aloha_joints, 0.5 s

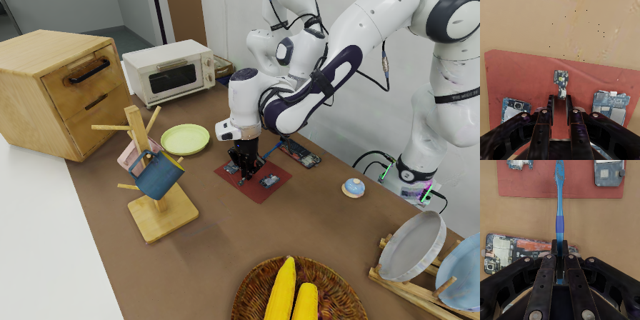R joints 22 -1 33 -137 -18 145 62, 319 54 65, 29 6 -96, 18 -98 0, 9. L joints -37 18 1 -116 0 131 -50, 509 84 16, -1 5 -100, 30 -95 -5, 19. Camera 898 574 638, -44 -60 -67, -80 59 0
[-0.645, 0.319, 0.018, -2.016, 0.007, 2.290, -0.865, 0.21, 0.382, -0.017, 0.582, -2.395, -0.320, 2.537, 1.078, 0.10]

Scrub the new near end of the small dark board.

[-0.638, 0.286, 0.010, -2.024, -0.027, 2.294, -0.845, 0.45, 0.353, 0.066, 0.573, -2.318, -0.381, 2.527, 1.082, 0.00]
